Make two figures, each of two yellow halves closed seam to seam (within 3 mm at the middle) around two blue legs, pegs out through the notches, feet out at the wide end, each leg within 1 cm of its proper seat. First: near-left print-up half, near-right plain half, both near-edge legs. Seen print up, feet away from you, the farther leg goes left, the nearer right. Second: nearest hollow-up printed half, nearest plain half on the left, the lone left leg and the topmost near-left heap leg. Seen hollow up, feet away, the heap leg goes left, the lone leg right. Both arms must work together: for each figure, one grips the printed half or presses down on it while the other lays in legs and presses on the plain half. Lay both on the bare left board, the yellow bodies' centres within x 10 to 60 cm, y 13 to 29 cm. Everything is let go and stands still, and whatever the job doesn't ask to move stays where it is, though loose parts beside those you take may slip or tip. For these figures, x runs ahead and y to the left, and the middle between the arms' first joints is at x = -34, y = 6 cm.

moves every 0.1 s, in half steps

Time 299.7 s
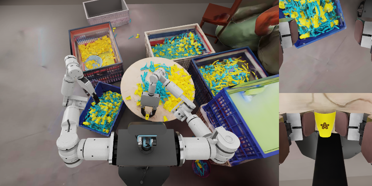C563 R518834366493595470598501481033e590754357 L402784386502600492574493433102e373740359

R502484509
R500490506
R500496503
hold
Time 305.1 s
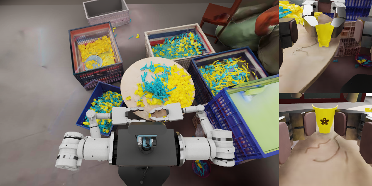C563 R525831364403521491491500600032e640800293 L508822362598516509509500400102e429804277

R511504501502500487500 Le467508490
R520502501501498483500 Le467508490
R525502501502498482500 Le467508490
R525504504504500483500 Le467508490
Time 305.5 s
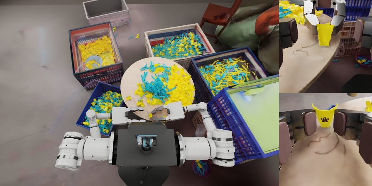C563 R529831364406532491491500600032e645799294 L508822362598516509509500400102e429804277

R522508504502500485500 Le467508490
R520508501502500487500 Le467508490
R518506502501500489500 Le467508490
R517508501502500490500 Le467508490
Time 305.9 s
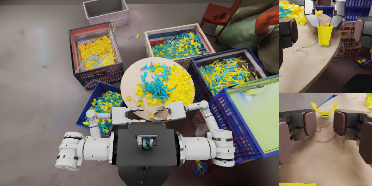C563 R533833364409541491491500600032e648797295 L508822362598516509509500400102e429804277

R515508502502500493500 Le465508488
R513506502500500494500 Le467508490
R510504502500500494500 Le467508490
R506502500 Le465508488
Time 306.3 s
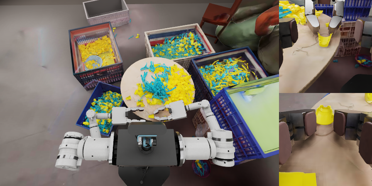C563 R536834365411544492491500600032e650796295 L508822362598516509509500400102e429804277

R503500500500500497500 Le465508488
R501500499500500497526 Le467508490
R500500500500500500526 Le465508488
R500500500500500500509 Le467508490
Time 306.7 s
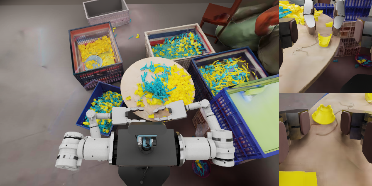C563 R536834365411545492491500600059e651796296 L508822362598516509509500400102e428804277

Le465508488
R507494502 L504502502e464508487
R513488502 L507504502e456510484
R518482502 L509514495
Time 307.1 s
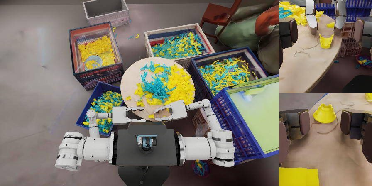C563 R538833364412546491490500600059e652795296 L509822363598516509509500400102e424805276

R521480502 L513512499
R524478503 L513508499501498501500e482504486
R525476504 L510506499e478504485
R517482504501500489500 L503506494
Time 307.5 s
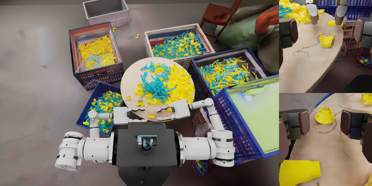C563 R542828365412547492491500600059e654793297 L512824363598517510510501400102e422805274

R507488502503500476500
R504478502504498480521
R507466502502498490521 Le483502499
R510458502500498497528 Le477504499
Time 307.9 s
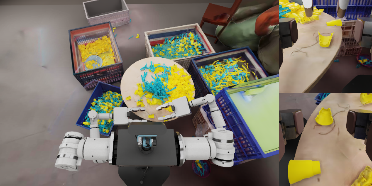C563 R543824365418556491490501600079e657790303 L512824362598516510510500400102e423805274

R511454503499498501521 Le476504497
R507472505499498501508 Le477504499
R503492503 Le476504497
Le476504497
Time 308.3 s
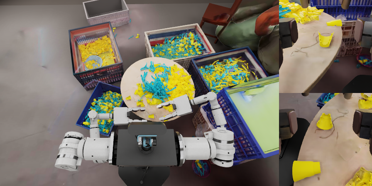C563 R544818365418556490489501599101e658789306 L512824362598516510510500400102e423805274

Le476504497
Le476504497
R500500503494508497500 L508510503500504500477
R501498507488516495500 L515520505499508501477
R504496510478526493500 L517524507499508501485
R506496513469536490500 L517524507501508501477e446508524
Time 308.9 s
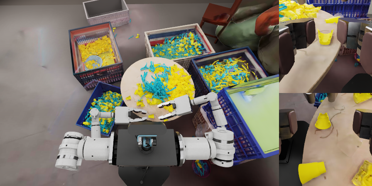C563 R545817367419558494501512599101e659788305 L514827363598517506506500400046e422805278

R508494517462542488500 L518522505501506501496e440508517
R507492520455544486500 L516526499499506501489
R506492522453544486500 L520520501500502500512
R506490524451544485500 L523514501
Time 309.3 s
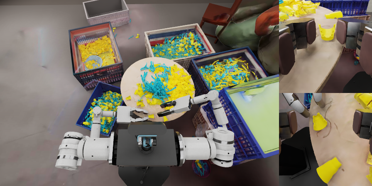C563 R546816371423564500535542584101e660786309 L518832364598518503503500400045e415806281

R507492523453548483500 L521512500e474502502
R507490526458550484500 L518510500e464504502
R506492522460548485500 L512514495
R506494522460548488500 L510510496
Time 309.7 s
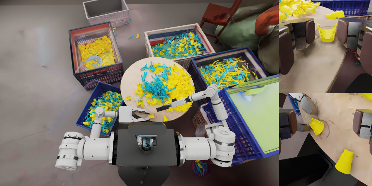C563 R549815376433574502569561540101e659781320 L522834365598517503503501400046e411807281

R506496524458550489500 L504504499
R506498524458550489500 Le474500504
R504498523460554488500 L501500499500500500492e469502504
R504498523463558485500 L499504496499502501488
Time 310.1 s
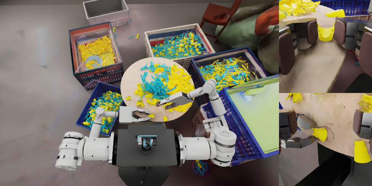C563 R550815380440580503580560495101e656778328 L523834365598517503503501400036e408807281

R504498523467560484500
R504498523472560484500
R503498521481562488500 L501500501500500500496
R503496521488564489500 L500500500500500500494e480500502
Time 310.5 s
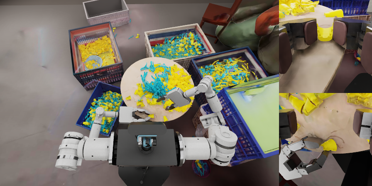C563 R552815386454588512568544440101e649774337 L523835364598517503502501400027e408807281

R503500519482562489500 L500500500500500500507e477500502
R503502519478558490500
R503504521476558492500
R500504521476562492500
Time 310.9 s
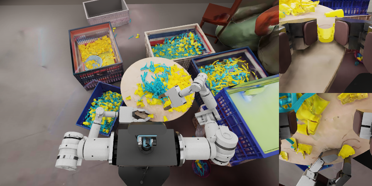C563 R553816390467593515534527410101e639771344 L523835364598517503502501400026e406807282

R500504521485566492500
R500504521492568491500
R503506519495568494500e423512510
R502506520499568496500e414522500
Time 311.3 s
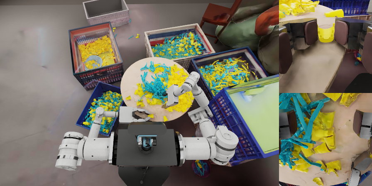C563 R555817395481596521491520402101e627770349 L523835364598517503502501400028e405807282

R496506514503560500500 Le486500502
R495504512506552503500 Le486500502
R500504508508538506500e455536474
R498504504508524506500e464540466
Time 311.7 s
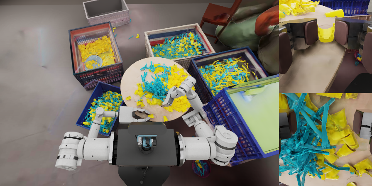C563 R556819398490594531452523415101e616775346 L523835364598517503503501400028e404807282

R494502497504510504500
hold
hold
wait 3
R500506503502502496480
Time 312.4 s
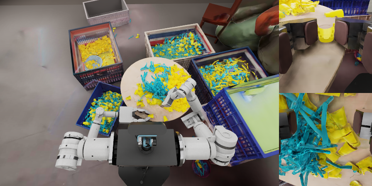C563 R555819398490594533449524417088e613778344 L523835364598517503502501400028e403807282

R498510504500502492480
R496512504503500492484
R494514503505500493479
R497512503509500495488
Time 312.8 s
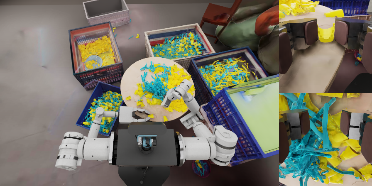C563 R555821399496593536450529418042e611778343 L523835364598517503502501400028e403807282

R497512503510500496479
R497516503509500498500
R497518506506500497488
R498520507504500499488
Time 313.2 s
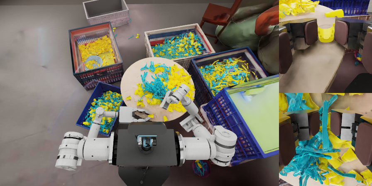C563 R554824400497591541451535420029e611781340 L523835364598517503502501400028e403807282

R500522508
R501516504
R500506500
hold
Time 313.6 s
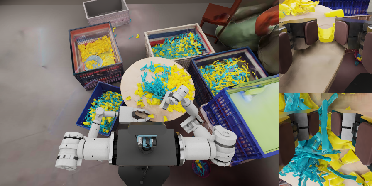C563 R553826401497591542451536420029e612783338 L523835364598517503502501400028e403807282

hold
hold
hold
hold
